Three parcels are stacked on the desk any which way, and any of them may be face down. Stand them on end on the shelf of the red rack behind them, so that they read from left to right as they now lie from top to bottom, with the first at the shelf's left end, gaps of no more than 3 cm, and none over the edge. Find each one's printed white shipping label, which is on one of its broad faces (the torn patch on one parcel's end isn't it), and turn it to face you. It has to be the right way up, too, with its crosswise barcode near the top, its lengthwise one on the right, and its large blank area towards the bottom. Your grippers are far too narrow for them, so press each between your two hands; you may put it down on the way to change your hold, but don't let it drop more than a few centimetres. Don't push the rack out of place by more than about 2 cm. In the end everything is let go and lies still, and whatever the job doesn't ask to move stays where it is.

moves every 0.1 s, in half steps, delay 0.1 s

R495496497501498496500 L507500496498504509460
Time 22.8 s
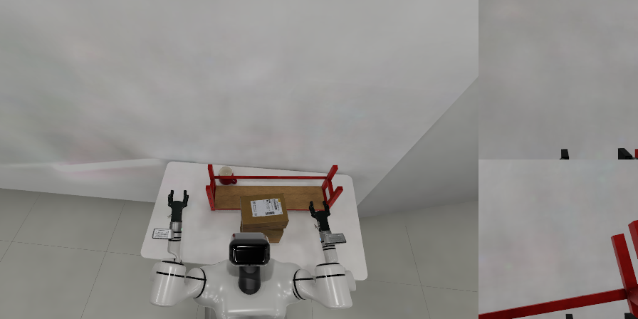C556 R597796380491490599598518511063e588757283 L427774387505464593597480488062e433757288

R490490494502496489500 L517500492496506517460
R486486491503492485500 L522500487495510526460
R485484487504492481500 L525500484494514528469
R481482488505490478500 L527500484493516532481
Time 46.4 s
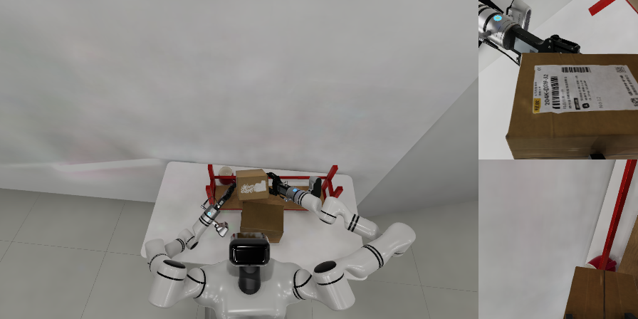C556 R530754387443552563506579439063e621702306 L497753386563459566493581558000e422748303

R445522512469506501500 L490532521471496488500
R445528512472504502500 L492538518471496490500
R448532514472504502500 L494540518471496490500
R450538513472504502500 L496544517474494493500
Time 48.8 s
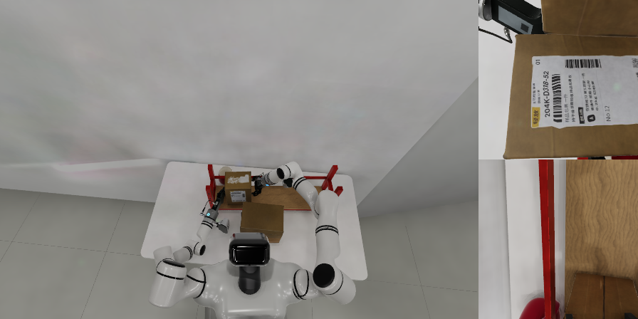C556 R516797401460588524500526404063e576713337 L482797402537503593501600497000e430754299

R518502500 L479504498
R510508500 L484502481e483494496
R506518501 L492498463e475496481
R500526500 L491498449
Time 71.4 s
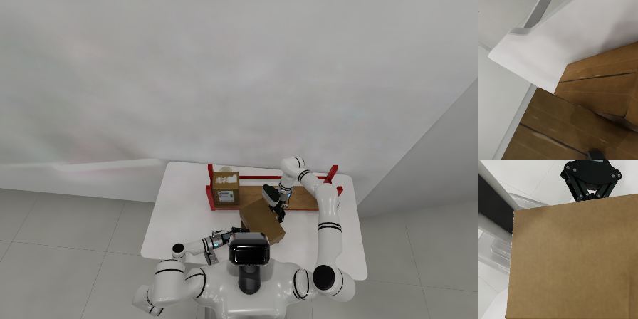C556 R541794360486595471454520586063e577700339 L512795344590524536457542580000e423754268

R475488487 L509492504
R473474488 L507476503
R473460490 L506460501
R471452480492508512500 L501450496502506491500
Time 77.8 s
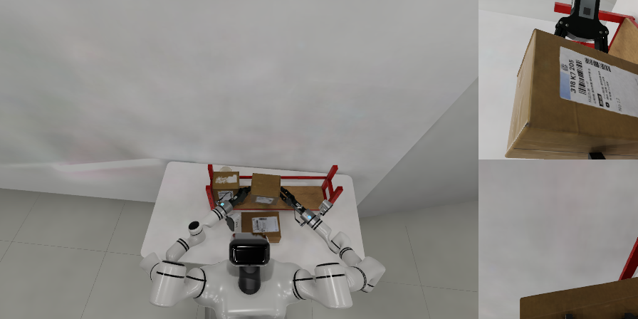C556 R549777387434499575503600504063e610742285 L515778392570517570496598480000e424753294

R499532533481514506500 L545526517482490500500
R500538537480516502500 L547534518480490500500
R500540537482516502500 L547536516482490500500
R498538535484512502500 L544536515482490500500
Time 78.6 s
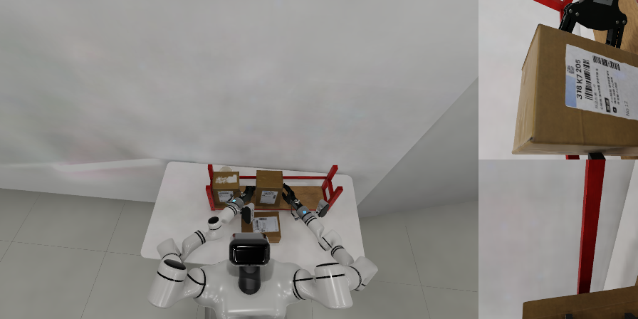C556 R555796399452519585501598478063e605746287 L521796402554537576498590457000e436753305

R477508499502494502500 L526508488499506496500
R474512495502494502500 L526512486499506496500
R485508495502494502500 L512506487501504496500
R497506495 L497504486501504496500
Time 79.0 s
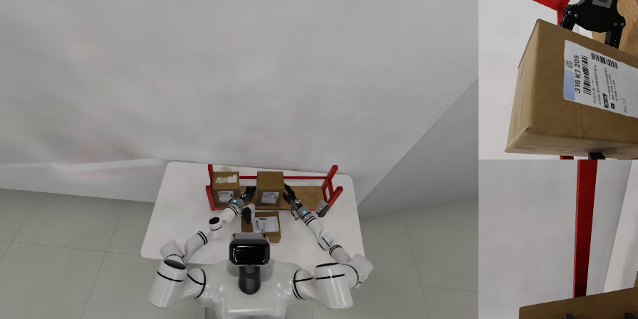C556 R556798400452518586500598479063e603747289 L521799402555536575499590457000e438754304

R505504495 L492502490e481498498
R514506497 L485502495e480494500
R513510501 L485492479503504505500
R509514504 L490482457
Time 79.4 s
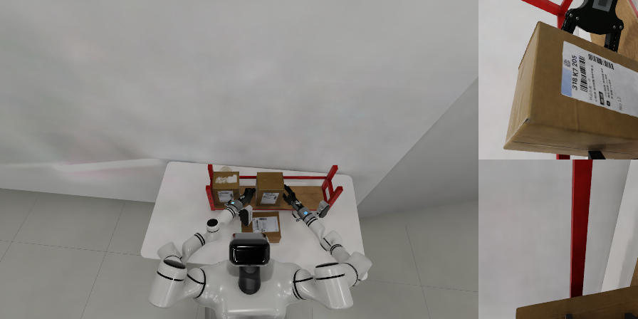C556 R557799399449517584500598480063e602747291 L520799400557535574500591458000e435754302

R499518504 L490474445e462500467
R497522505 L485474440e464504459
R498516502 L490486457
R498510502 L491486459
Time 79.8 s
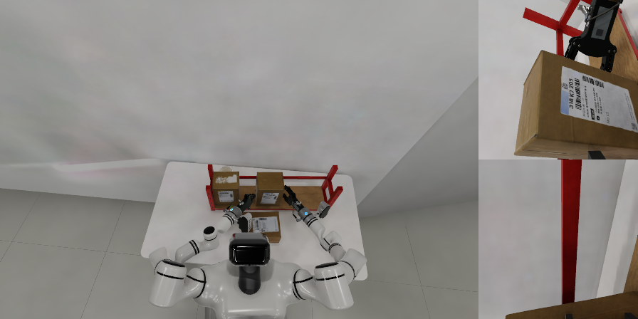C556 R558803400449517584500598480063e599748294 L519793389558535574499591458000e428754297

R498508502 L488480445
R498508500 L495480448
R490504500 L490490472
R482502500 L492494481
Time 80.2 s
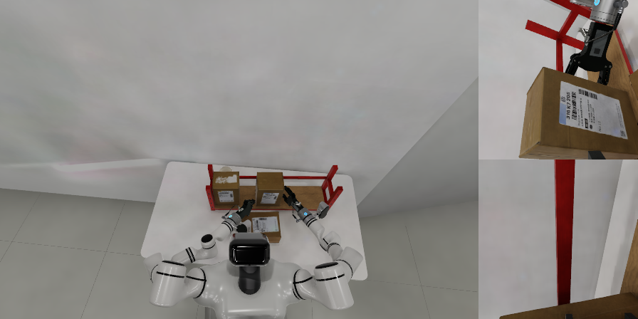C556 R557805400449517584500598480063e597749296 L518789379558535574500590457000e424753292

R467500501 L495498489
R461498500 L497502497
R453498500
R455498500
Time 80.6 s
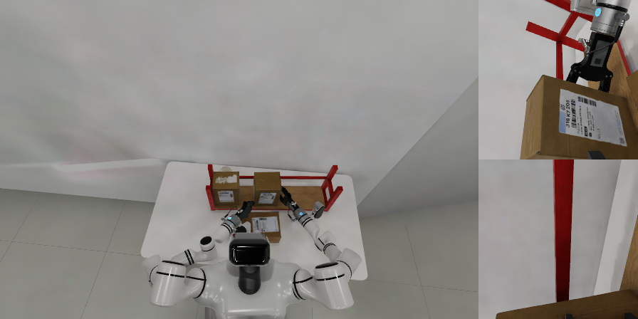C556 R551805400449517584500598480063e596750294 L518788378558535574500590457000e423753291

R459498499
R463498498
R471498500
R484498500
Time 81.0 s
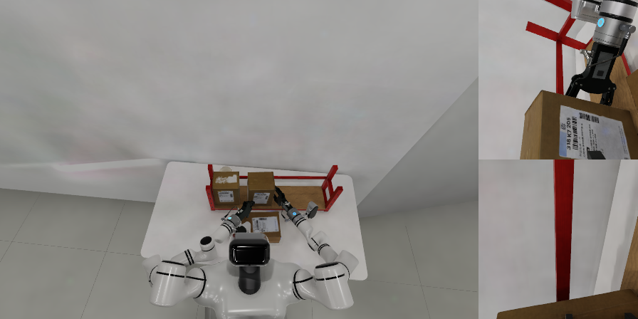C556 R544805400449517584500598480063e593752293 L518788378558535574500590457000e423753290

R485498499
R484498500
R482498500
R482498500
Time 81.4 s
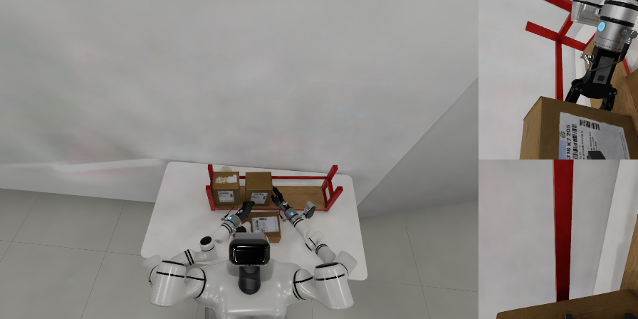C556 R541805400449517584500598480063e592753293 L518788378558535574499590457000e423753290

R482498500
R484498500
R492498500
R496498501
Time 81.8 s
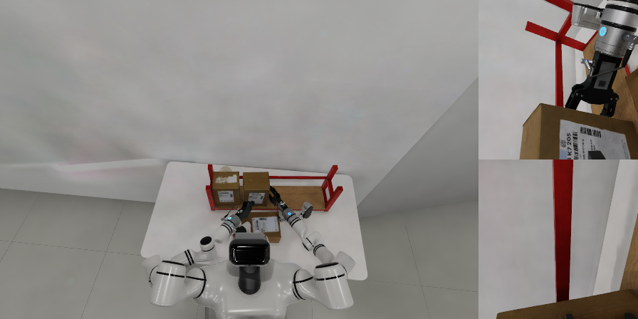C556 R538805400449517584500598480063e591753293 L518788378557535574499590457000e423753290

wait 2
R518494500496500501500 L490506492
R539492502494498499500 L479512486498500498500
R560498485491496498500 L465520479495502497500
R569504468487496497500 L458524477493502497500
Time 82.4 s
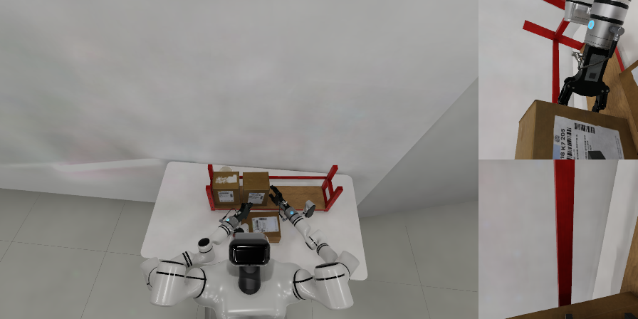C556 R542804400448519583499597477063e595751292 L515791375558536573500590456000e421753287

R548504475493498495500 L468516487
R540510469493500495500 L468512487
R533516448490498500500 L463516480497502497500
R539516453489500498500 L461520482
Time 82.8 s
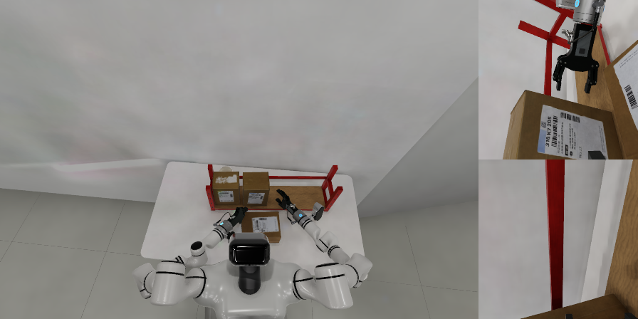C556 R550805393446525580501595470063e604747289 L508794371559537571500589454000e417751282

R532518450489500498500 L459522480494502499500
R528520441488500501500 L457524475493502497500
R527522447490500500500 L459524482
R521522448490500500500 L469532478496500499500
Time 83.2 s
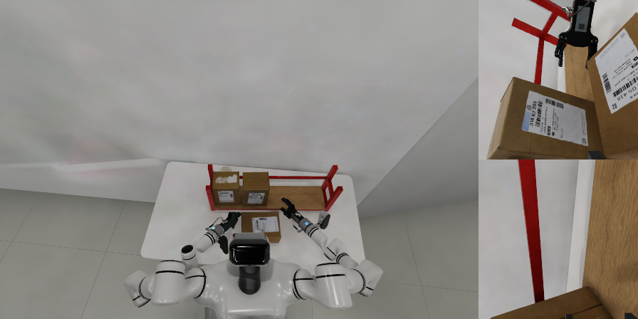C556 R555809382446532578501593463063e609743282 L500799367561539569500587451000e413748275

R515522439488500501500 L470538474493502497500
R515520446490500500500 L472534477493502497500
R512520444490500500500 L484536481
R504518444490500500500 L492544481496502499500
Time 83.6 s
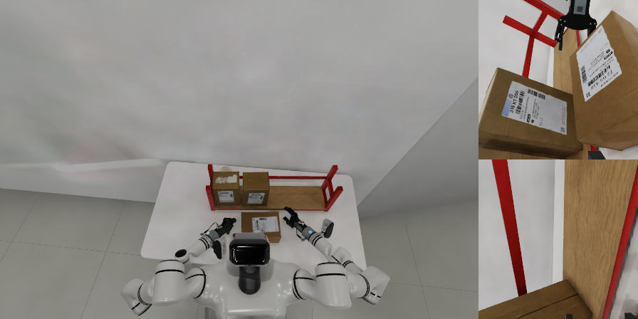C556 R558813371445537575501590457063e612741276 L494807362562541567500585448000e413748269

R503518448490500500500 L498542480493500497500
R505512468494500499500 L498520492
R503512475496500499500 L505516493
R498514474494500499500 L509516494500502498500
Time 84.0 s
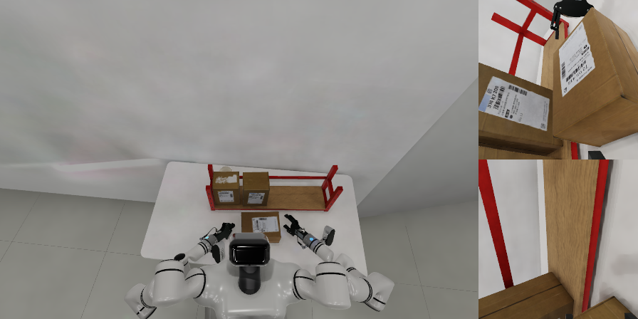C556 R558816363445540573500588452063e613739271 L493814358563543565500584445000e417750266

R496514474 L508518492
R500510480 L505512497
R500510484496500501500 L507510496498500498500
R498508484 L506508499
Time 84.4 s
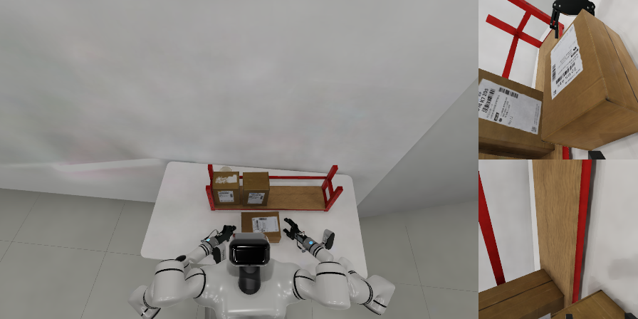C556 R557818358445542572501586450063e613739269 L494818356564543564499583445000e420752265

R499508486 L506508499
R501508485496500499500 L507508496
R499508488 L504506499
R501504494
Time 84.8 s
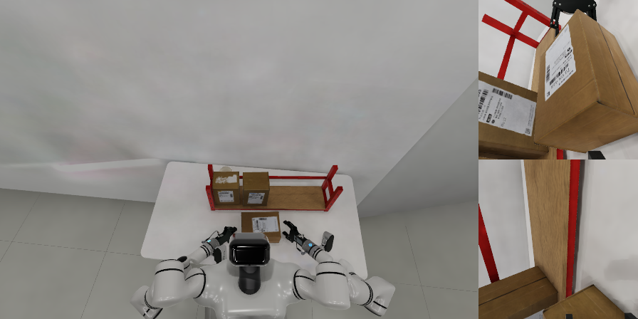C556 R556819356444544571501585448063e613739268 L495820355564544563499583444000e422752265

R503504495
R503502497
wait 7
R486500501 L515500501
R471502500 L529502502
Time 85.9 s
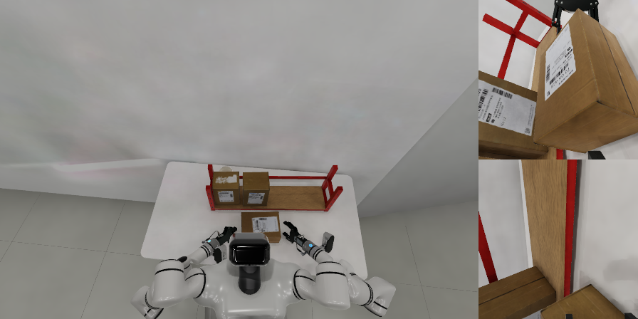C556 R556820355445544570501585447063e613739268 L496820356564543564500583444000e422753265

R470498503 L533500499
R476498503 L527498500
R480496504 L523498501
R480496502 L522496499
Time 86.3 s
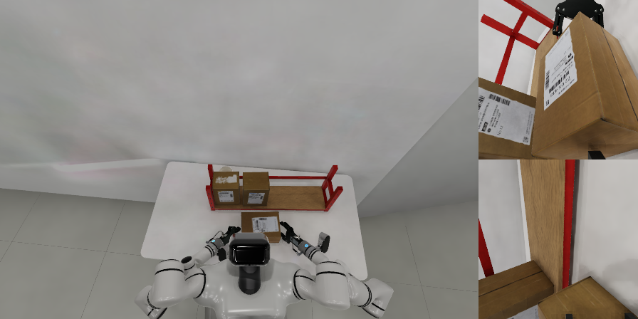C556 R551820355445545570501585447063e612740267 L500820356563543564500583444000e425754265

R478490501 L522492499
R474486502 L526486496
R476474501 L524474497
R480462500 L521462495501504496500
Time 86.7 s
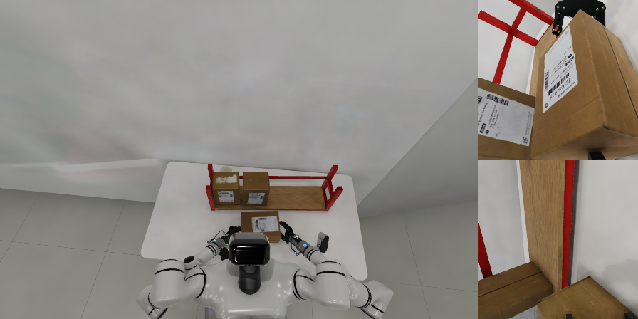C556 R551820355446546570502584446063e611740265 L501821357561545565499582443000e424754266

R486450491504502507500 L528450496501512496500
R490448482504508507500 L532446497502518498500
R492458465507516511500 L535454500504528499500
R494466454507522513500 L539464502504536501500
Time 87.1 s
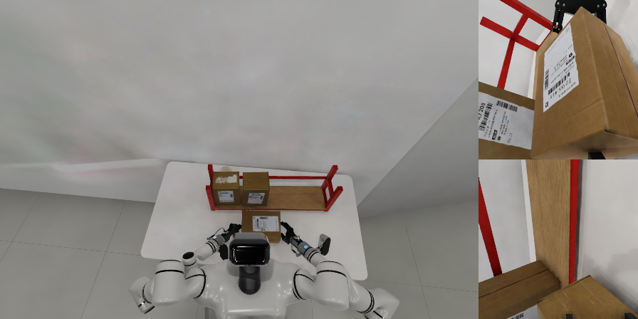C556 R551814352449545573497584446063e610738257 L502815358564546561495582443000e417750274

R490474447505526515500 L543472499504542501500
R488474447507526515500 L545474498504544499500
R488480447509528512500 L550482493504544499500
R489486449511530512500 L552484493504544501500
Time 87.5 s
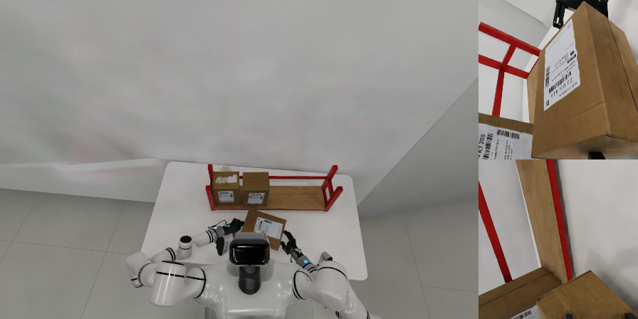C556 R552812340461540583482585450063e598737239 L507812360576547544479583448000e411744293

R484494446509532512500 L555490488502542502500
R480496449509532512500 L557494489505542503500
R477498454511530512500 L559498487505536505500
R477498460511530512500 L558498485508532507500
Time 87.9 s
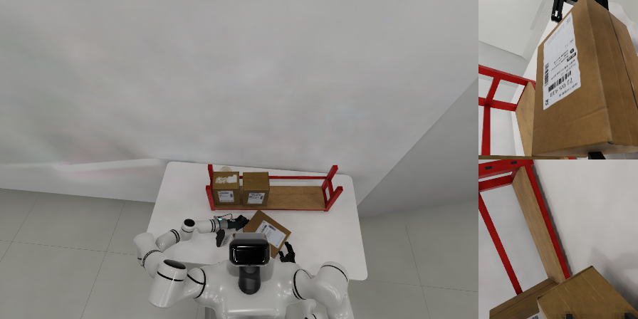C556 R551812328478534591466585460063e580737229 L514812361583550525462583459000e415740308

R478500474508524508500 L549500483508524507500
R480500486508518507500 L541500481505518505500
R485500497507510505500 L530504479502512502500
R486502503507504503500 L522506481500508498500
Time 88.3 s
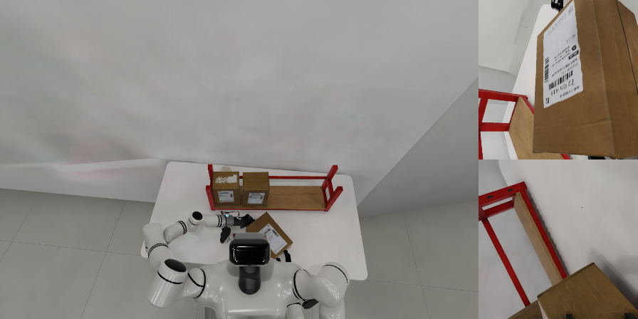C556 R549815321492531595457585469063e568739228 L520814362582554518453582469000e421739316

R488504509e504520520 L518510480498506498500
R490508512e507522523 L518512480497506497500
R490506512 L516512480499506496500
R490506512 L516510480497504497500
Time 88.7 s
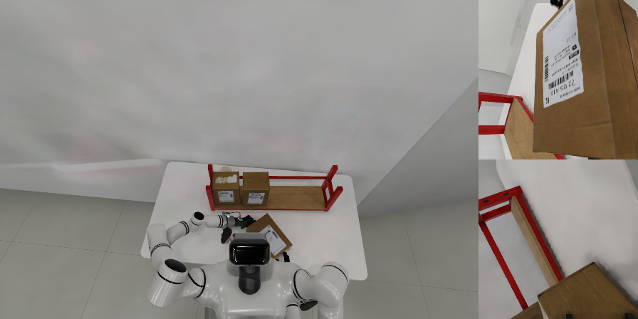C556 R548819320493530595456585470063e567743231 L521818362582555518452582470000e424741316

R496502509 L510506490497506497500
R497496505 L502502502497506497500
R504498491 L498498511497504497500
R512500481 L492500520
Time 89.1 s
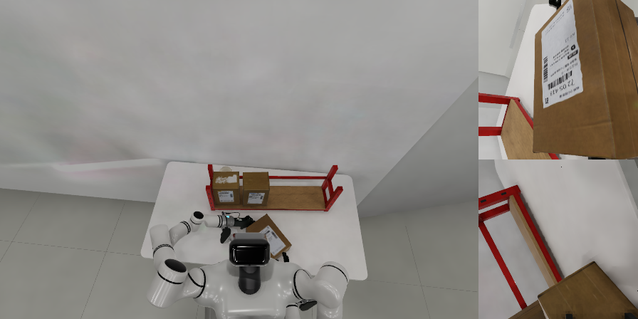C556 R548820320492528596456585471063e568745233 L521820362583554516452582470000e426742316

R532490487504496499500e539498502 L473496516504504499500
R546478496505492497500e559492499 L458490505510510500500
R559478509504486491500 L441490493515514501500
R563486517502482489500 L431492483517514502500
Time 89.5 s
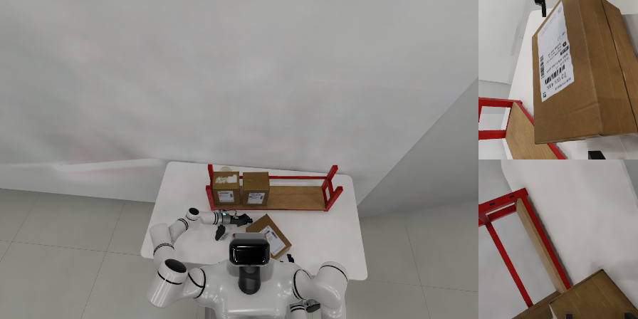C556 R554817318489526596458586472063e575744233 L515818364584552513451584478000e426742316

R555492516502486489500 L443496482513512501500
R549498528493484485500 L452498470514514499500
R548504543484478483500 L456500457518520498500
R540498532491484486500 L468502466510514500500
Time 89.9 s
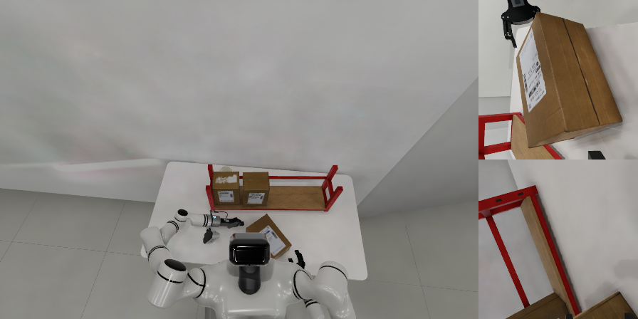C556 R565817322480531593469588464063e588739234 L504817358586551509450586495000e420741313

R525500531487486487500 L486502472510512500500
R519504541476482485500 L496502464514516499500
R519496549473480481500 L501506459512516497500
R510496543473478481500 L506504462512516497500
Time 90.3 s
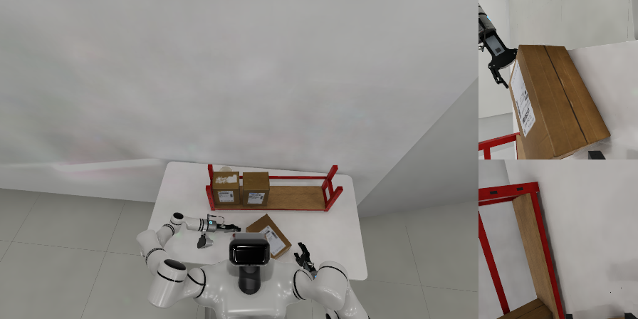C556 R570818330473546584483584449063e601732236 L502817351587549505451586509000e418741310

R501496541472480484500 L513504466512514497500
R499496541470482484500 L515502468510514498500
R492496539470482486500 L515502468510514498500
R490496537470482486500 L516504470510514498500
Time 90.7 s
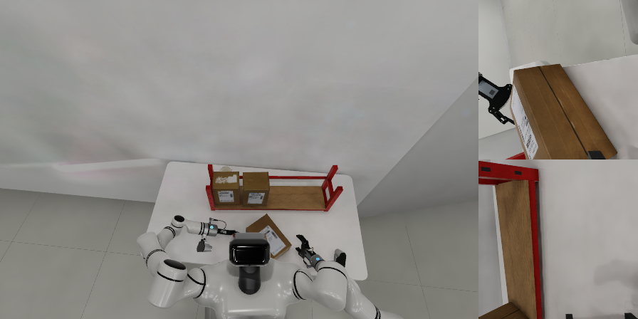C556 R570818337469567568501571430063e612727245 L504818345588548500454586521000e418743309

R487494536470480484500 L516506470508512498500
R484494536470480486500 L514504472508512498500
R484494536472482486500 L515504474508512498500
R484494536472480486500 L515502476506510499500
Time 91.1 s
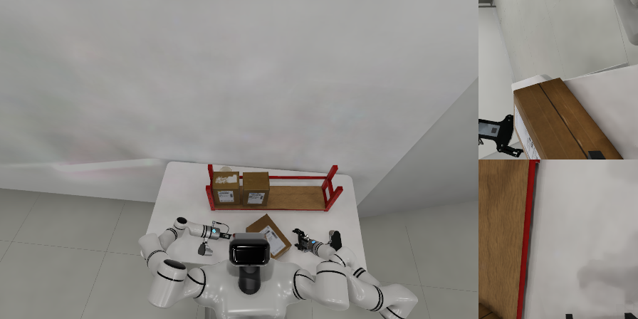C556 R568819343470584546516552416063e620727265 L507819339588546495457585531000e419744308

R479494533471480488500 L513502477506510499500
R483496534470482486500 L512504479508510498500
R479496533471482488500 L512504479508510498500
R476496532469482488500 L512504479506510499500
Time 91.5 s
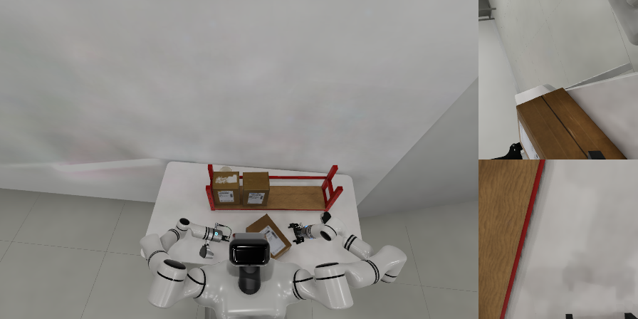C556 R565819347473594521531529410063e620724293 L510819335589546491461583539000e420745308

R471498527469484490500 L514504480506510499500
R469496525469484490500 L515504482506510499500
R477498515481492496500 L508502490504506499500
R477496515485494497500 L508502490502504500500
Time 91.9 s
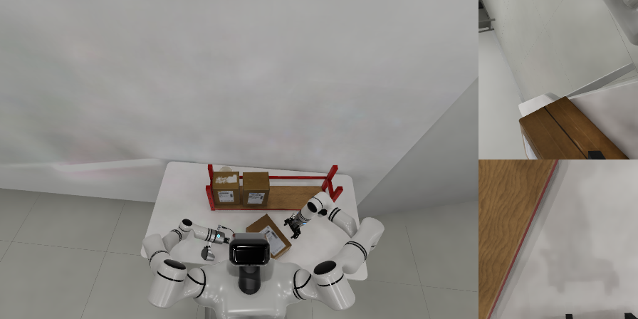C556 R561819351480598497543506410063e609721315 L512819332589545488465582545000e422746308

R483500508480490494500 L508502490504504501500
R478498513480490494500 L510502490504506501500
R483500508487496497500 L505502493
R483500506489496498500 L505502495502504500500
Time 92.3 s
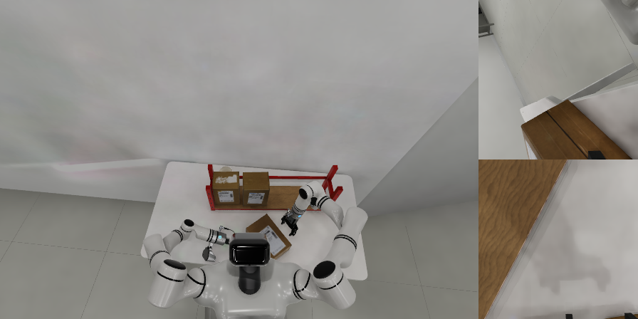C556 R558818353484597484548493413063e599721325 L514819331588545487466581548000e422746308

R484500503485492497500 L509502494504504499500
R479498507483492496500 L511502493504504499500
R481498506485494495500 L509502494
R486500503491498498500 L505502495
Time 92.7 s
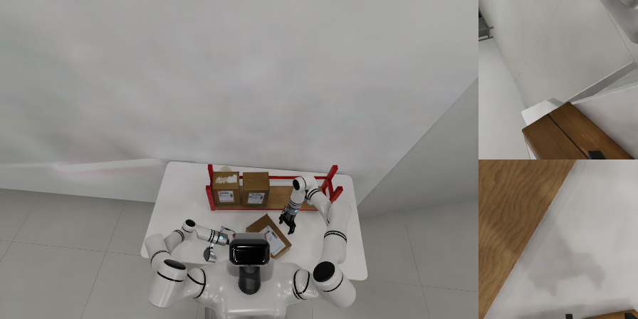C556 R557818354488595473552483416063e588721331 L515820330588545486467580550000e423746308

R490500500
R496500499
R496500501
hold
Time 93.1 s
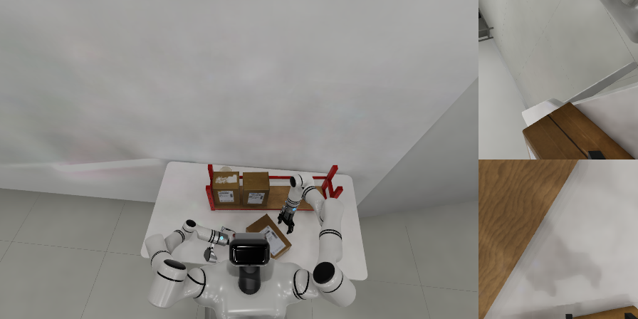C556 R556818354489595470552480417063e582721333 L516820329588545486468580550000e424747308

R496500499
hold
hold
hold
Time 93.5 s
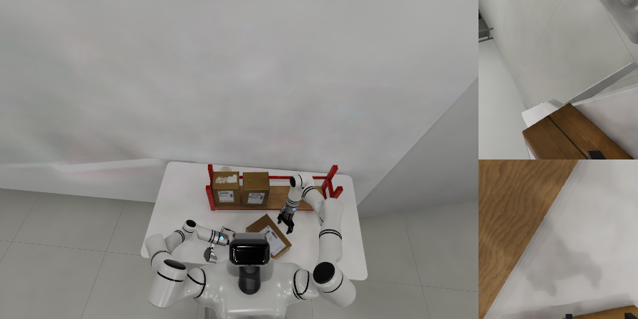C556 R555818354488595470553481417063e582721333 L516820329588545485468580550000e424746308

hold
R482500494500496500500 L511500504498500502500
R466500487500492500500 L520500508499498504500
R468500487500492502500 L523496509
R481500490 L517498511
R485500489 L515500511
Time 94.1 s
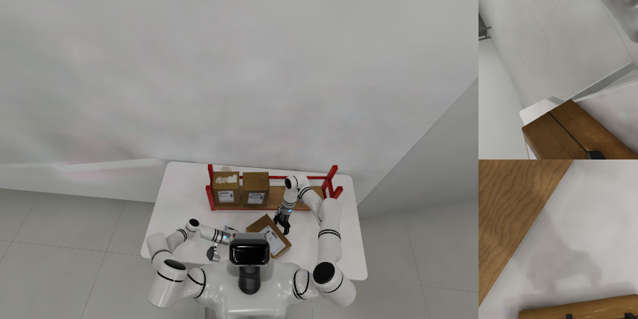C556 R550818352489595470556481419063e581722333 L519820330587546486466580550000e425746309

R485500487 L512498510
R480496486 L512492510
R478492484 L513488512
R479480486 L511478512
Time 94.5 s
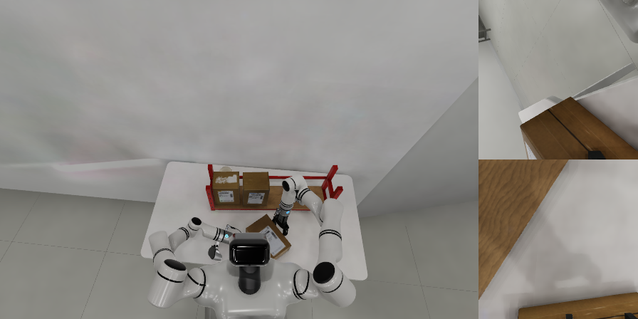C556 R548818351491595471555481419063e582722333 L521820331587547485465580550000e426746311

R481472488 L510468510
R483464489498502509500 L509456514503500497500
R482458492497504515500 L507452515504500499500
R490460490498510527500 L510454516511504504500
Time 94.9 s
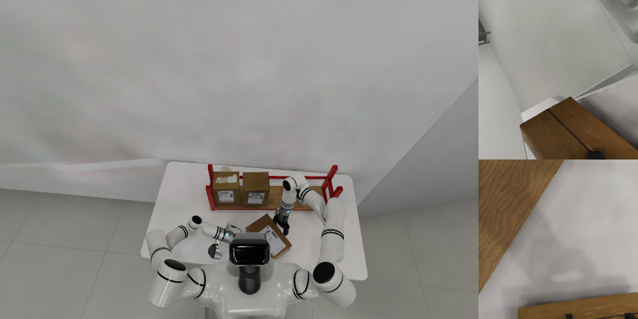C556 R549813350490595471555481418063e586720332 L521816331586549484465579551000e423743312

R495466489498516537500 L510458518518510506500
R494480491498512527500 L510470518513506501500
R490490494498504511500 L510482516
R483492496 L507490511
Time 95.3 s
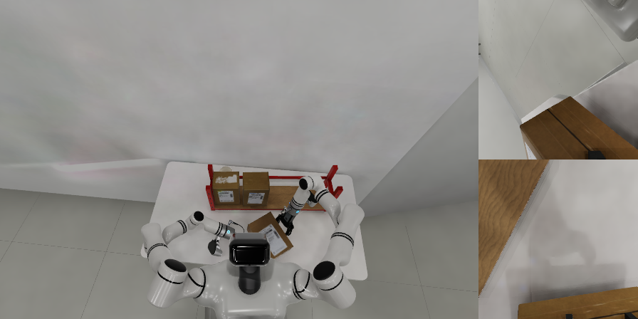C556 R550809349473592472551489414063e597720327 L521811332583553482465573558000e420738316

R483494496 L507490511
R483494496 L507490511
R483494496 L508490510
R483494496 L508490510
R483494496 L507490511
R483494496 L507490511
R483494496 L508490510
R483494496 L508490510
R483494496 L507490511
R483494496 L507490511
R482490492501502512500 L511484514502498500500
R481484488500506518500 L516480517506502501500
R487480487499508523500 L518474518511506502500
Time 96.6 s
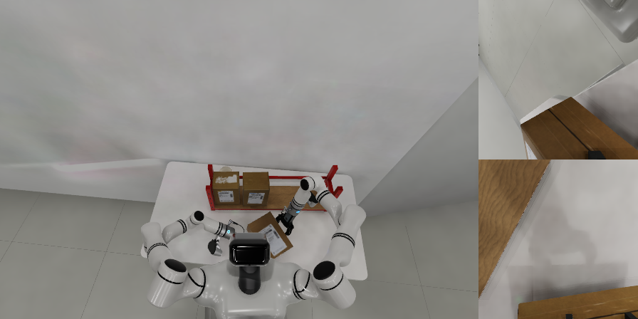C556 R550808349471592474550491414063e599720325 L521810332582555482465572559000e420737317

R485476489502508526500 L519472520513504501500
R490470490503512534500 L520464524517508504500
R495466489505514542500 L522458524520512506500
R502464489508516543500 L529452528524514505500
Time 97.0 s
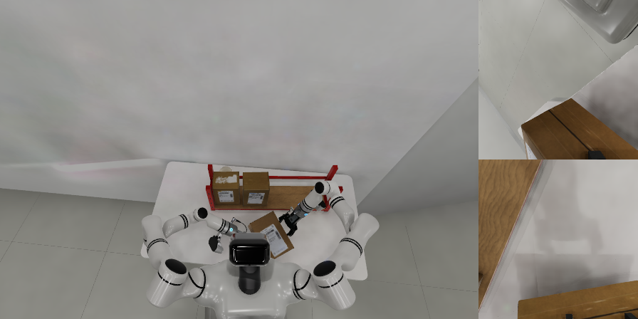C556 R552805348454586479545503411063e607722317 L522807333577561481466565568000e420731322

R504462491507516541500 L531452528526514507500
R507460492511514541500 L534452531528516506500
R509458494515514540500 L536450533530518504500
R513458495516514537500 L540450534530518504500
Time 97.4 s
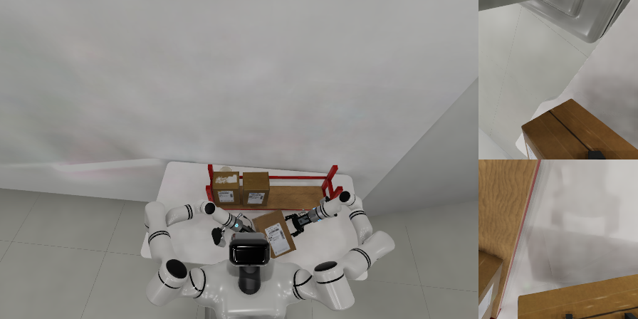C556 R556799348431572492533522408063e615726304 L525801336569570482471550582000e424720331

R516458497518514535500 L545450535531520503500
R519458502523514532500 L548450541534520505500
R519460504527514529500 L552450542534520505500
R523462509528514523500 L555452543535522502500
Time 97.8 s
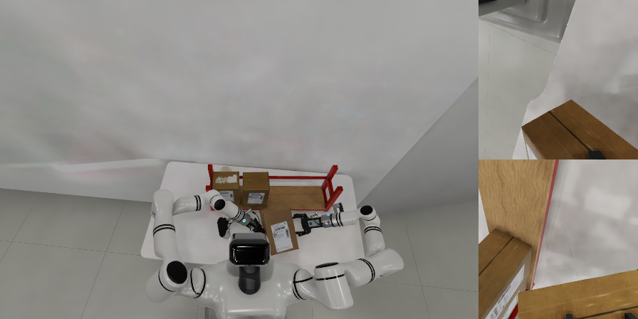C556 R563793349419557511518543412063e619729291 L530794342561578488482529594000e433708338

R523464513529514518500 L557454545533520503500
R522466518531514512500 L559460546533518503500
R523470521532516507500 L560464548535518502500
R521474530533518503500 L561468552535516502500
